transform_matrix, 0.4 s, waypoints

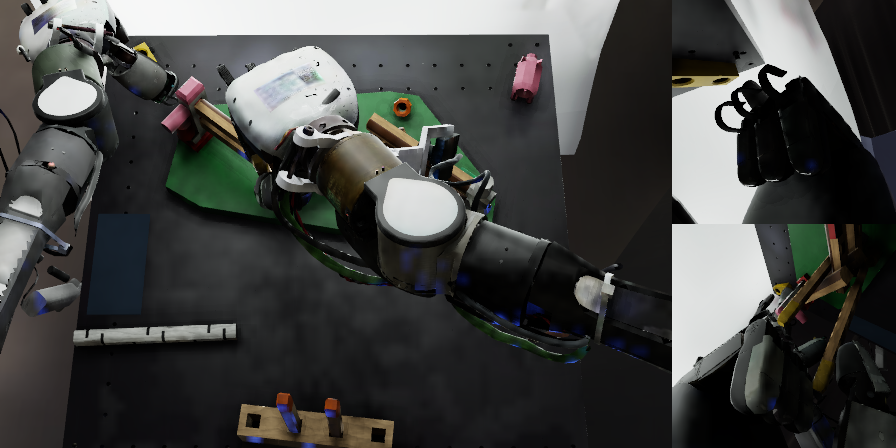R 495 51 143, -10 70 -71, -95 -29 -15, 9, tips 41 87 63, 42 52 68, 23 74 2, 36 73 -13, 47 71 -29. L 690 195 31, 43 -57 -69, 77 64 -5, 67, tips 33 -119 79, 30 -26 83, 25 -73 17, 41 -70 5, 56 -67 -8. Camera 153 -24 854, 38 1 -93, -4 -100 -3
right matrix: 0.308 -0.946 -0.104 0.495 -0.653 -0.289 0.700 0.051 -0.692 -0.148 -0.706 0.143; gripper: 0.009; thumb: 0.041 0.087 0.063; index: 0.042 0.052 0.068; middle: 0.023 0.074 0.002; ring: 0.036 0.073 -0.013; little: 0.047 0.071 -0.029
left matrix: -0.471 0.768 0.434 0.690 0.513 0.639 -0.573 0.195 -0.718 -0.047 -0.695 0.031; gripper: 0.067; thumb: 0.033 -0.119 0.079; index: 0.030 -0.026 0.083; middle: 0.025 -0.073 0.017; ring: 0.041 -0.070 0.005; little: 0.056 -0.067 -0.008

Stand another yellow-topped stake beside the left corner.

right matrix: 0.305 -0.947 -0.106 0.494 -0.649 -0.288 0.704 0.052 -0.697 -0.146 -0.702 0.129; gripper: 0.000
left matrix: -0.471 0.769 0.431 0.690 0.525 0.638 -0.563 0.196 -0.708 -0.039 -0.705 0.031; gripper: 0.073; index: 0.030 -0.027 0.083
